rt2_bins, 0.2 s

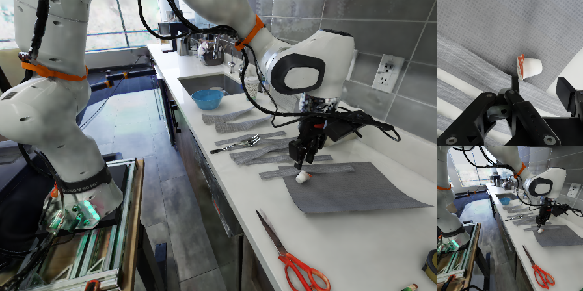R 617 -99 75, -1 1 -100, -94 -34 0, 48. Camera 275 -537 475, 16 82 -55, 97 -22 -4

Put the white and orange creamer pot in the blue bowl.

0 128 128 128 128 128 128 116
